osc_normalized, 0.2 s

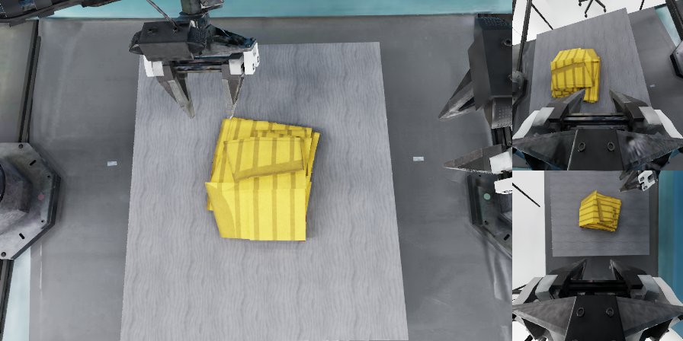R 7 -214 300, 0 50 -87, 100 0 0, 51. L 97 74 176, -68 -8 -73, 8 98 -18, 52. Camera -176 -11 790, 29 3 -96, 1 -100 -2

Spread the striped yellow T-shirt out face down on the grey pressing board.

[0.000, 0.000, 0.000, 0.000, 0.000, 0.000, -0.49, 0.013, -0.019, -0.033, -0.010, 0.003, -0.027, -0.51]
